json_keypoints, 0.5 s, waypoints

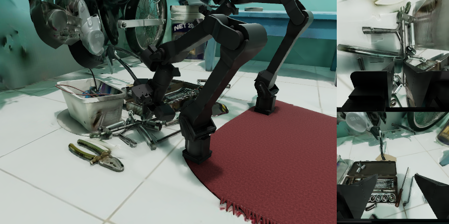R 354 -217 289, 75 3 -66, 3 -100 -1, 86. L 226 225 69, 42 11 -90, 90 -19 39, 16. Camera -348 712 409, 64 -66 -40, -72 -70 0
{"right": {"points": [263.6, -220.9, 367.7, 352.3, -163.9, 289.6, 355.7, -269.9, 288.0]}, "left": {"points": [175.8, 212.2, 177.5, 241.9, 222.1, 76.2, 209.5, 228.8, 62.2]}}

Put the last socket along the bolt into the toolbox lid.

{"right": {"points": [263.6, -221.0, 367.7, 352.2, -163.9, 289.6, 355.7, -269.8, 288.0]}, "left": {"points": [317.6, 148.8, 242.3, 379.6, 140.3, 139.4, 366.8, 154.0, 132.5]}}
